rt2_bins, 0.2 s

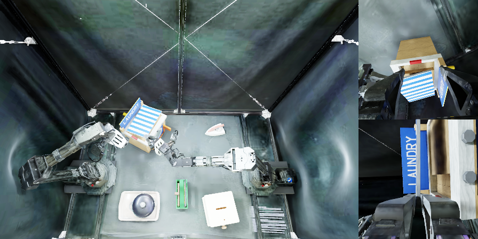R 169 178 228, 68 72 -13, -10 -9 -99, 6. L 141 294 270, 16 -9 -98, 56 83 1, 67. Camera -219 12 1231, 44 -1 -90, 1 -100 1

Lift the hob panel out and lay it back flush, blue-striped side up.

0 128 128 128 127 129 127 255 128 128 128 128 128 128 1
